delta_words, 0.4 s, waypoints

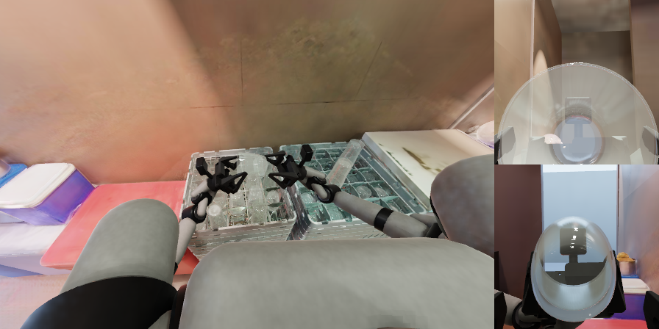R 73 376 363, -91 -40 -11, -11 0 99, 81. L -17 361 350, 79 -60 11, 14 0 -99, 73. Base. Camera 1410, 0 71 70, 100 0 0

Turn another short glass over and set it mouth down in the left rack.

R left 22 up 11 near 1 ccw 1 open 1 L right 0 close 41 B500500500
